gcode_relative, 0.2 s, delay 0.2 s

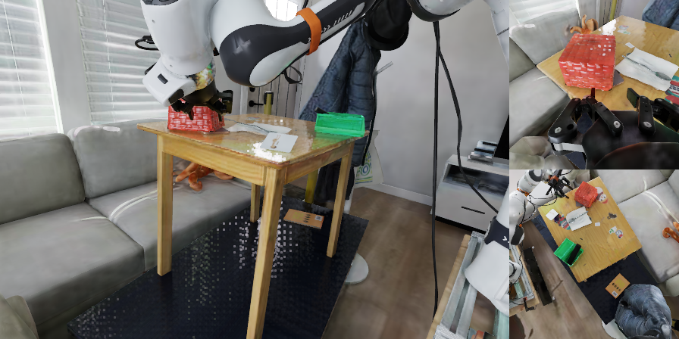R 630 295 53, 55 -59 -59, -72 -70 3, 66. Camera 79 701 146, 64 -70 -32, -72 -69 7

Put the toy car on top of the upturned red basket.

G91 G1 X-0.1 Y0.1 Z-0.9 A0.1 B-0.3 C0.1 S66.2
